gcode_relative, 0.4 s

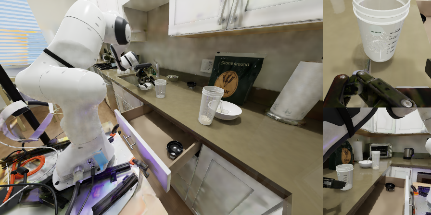R 499 272 575, 6 -86 -50, -100 -7 0, 84. Camera 35 -418 855, 55 66 -51, 77 -64 0

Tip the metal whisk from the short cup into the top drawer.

G91 G1 X11.8 Y1.4 Z3.6 A-1.9 B0.2 C0.6 S84.2
